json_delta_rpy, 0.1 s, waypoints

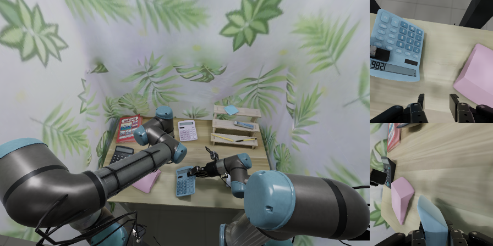R 325 6 68, 0 78 -63, 11 -62 -77, 30. L 390 132 124, -19 -3 -98, -14 99 0, 41. Camera -65 48 986, 63 0 -77, 3 -100 2

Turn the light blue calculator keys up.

{"right": {"position": {"x": -2.5, "y": 1.9, "z": -8.3}, "rotation": {"roll": -1.4, "pitch": 3.5, "yaw": -2.4}, "grip": 0.67}, "left": {"position": {"x": 0.1, "y": -0.1, "z": 0.3}, "rotation": {"roll": -0.1, "pitch": -0.1, "yaw": 0.3}}}
